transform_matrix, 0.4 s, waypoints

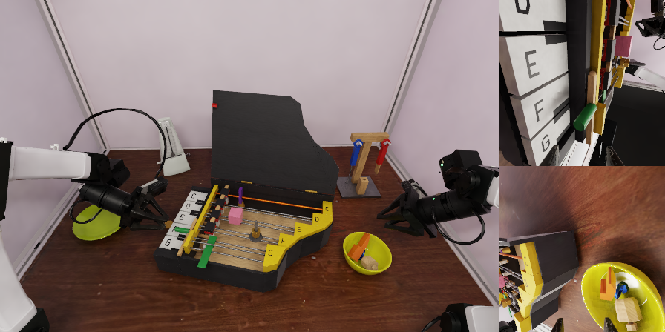R 251 -340 129, 36 57 -74, -30 -67 -67, 30. L 264 204 121, -21 -89 -41, -10 -40 91, 37. Camera -163 -8 630, 78 -1 -62, -2 -100 -1
right matrix: 0.883 -0.304 0.358 0.251 -0.465 -0.675 0.573 -0.340 0.067 -0.672 -0.737 0.129; gripper: 0.030
left matrix: 0.972 -0.104 -0.210 0.264 -0.234 -0.395 -0.888 0.204 0.009 0.913 -0.408 0.121; gripper: 0.037

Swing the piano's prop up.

right matrix: 0.893 0.011 0.451 0.281 -0.344 -0.628 0.698 -0.306 0.291 -0.778 -0.556 0.190; gripper: 0.039
left matrix: 0.972 -0.105 -0.209 0.264 -0.234 -0.396 -0.888 0.204 0.010 0.912 -0.409 0.121; gripper: 0.036
